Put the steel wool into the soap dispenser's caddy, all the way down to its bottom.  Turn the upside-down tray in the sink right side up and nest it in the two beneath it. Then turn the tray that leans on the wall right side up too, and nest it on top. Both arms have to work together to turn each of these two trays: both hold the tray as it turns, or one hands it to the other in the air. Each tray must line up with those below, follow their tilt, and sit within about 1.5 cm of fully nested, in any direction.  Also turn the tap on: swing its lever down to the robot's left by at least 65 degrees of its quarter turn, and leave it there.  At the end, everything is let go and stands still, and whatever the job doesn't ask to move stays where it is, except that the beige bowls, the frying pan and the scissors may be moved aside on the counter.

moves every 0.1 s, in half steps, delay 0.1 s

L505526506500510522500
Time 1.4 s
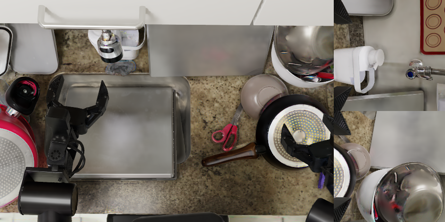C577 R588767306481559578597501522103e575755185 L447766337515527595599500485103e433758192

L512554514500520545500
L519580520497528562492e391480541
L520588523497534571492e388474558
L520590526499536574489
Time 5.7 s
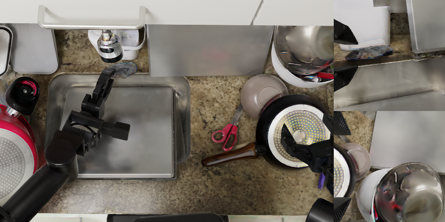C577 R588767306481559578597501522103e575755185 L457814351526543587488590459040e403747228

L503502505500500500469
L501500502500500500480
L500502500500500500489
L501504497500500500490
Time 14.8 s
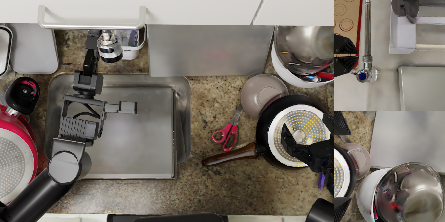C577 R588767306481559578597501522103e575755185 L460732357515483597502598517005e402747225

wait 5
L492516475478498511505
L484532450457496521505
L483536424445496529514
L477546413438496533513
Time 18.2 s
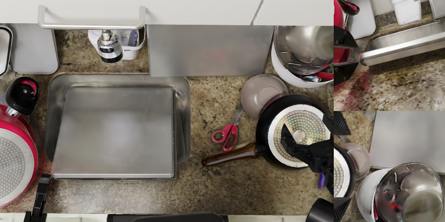C577 R588767306481559578597501522103e575755185 L414802269502547588474585455026e372703209

L501514529
L501498524
L501482520498500501500
L502470521496500500500
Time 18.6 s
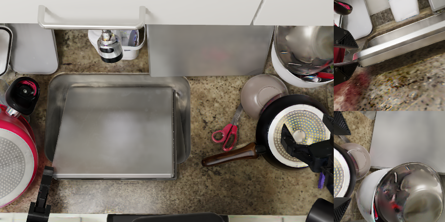C577 R588767306481559578597501522103e575755185 L415805275501548588465582455026e373707208

L503464525496500497500
L525470528496488478500
L547478528491476460500
L579478534496480464500
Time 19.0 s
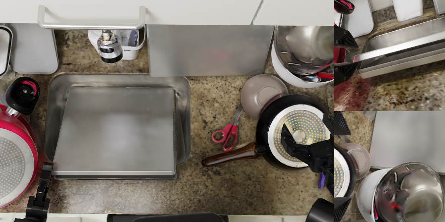C577 R588767306481559578597501522103e575755185 L416801277500553585473581449026e372702212

L596480535503490479500
L605494522503492483500
L607500514502492486500
L605498515502494490500
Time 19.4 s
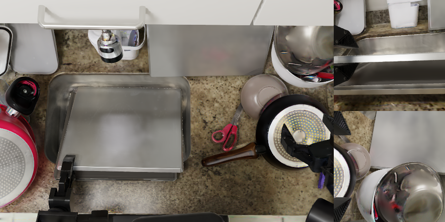C577 R588767306481559578597501522103e575755185 L435799282500555583494583445026e377716207

L603498518503496492500
L599498520504500494500e569594504
L596498518e572584505
L571504508501500497490
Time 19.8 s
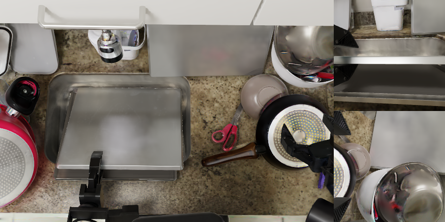C577 R588767306481559578597501522103e575755185 L454799285500555584498584445027e389736206

L556504506501500497490
L529502506502500499476
L513504500502500499480e514508469
L500482482517500498489e504492431
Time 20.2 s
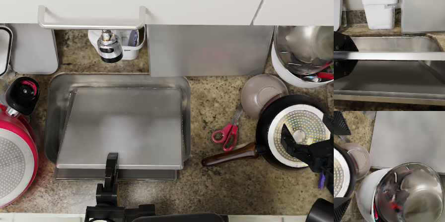C577 R588767306481559578597501522103e575755185 L463801285501555583499583445012e397744208

L498466461530502498490
L492460444530502498491
L491454446530504498491
L490440452524508499491e475452445
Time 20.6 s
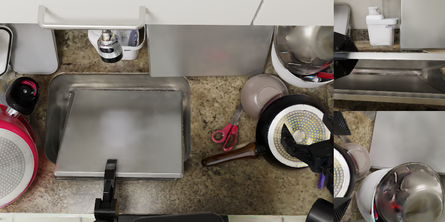C577 R588767306481559578597501522103e575755185 L463792279503536593500593464010e396740194

L490434452513512500491e462440459
L490438458504512500491
L493446468502512499491
L497466484502508499491
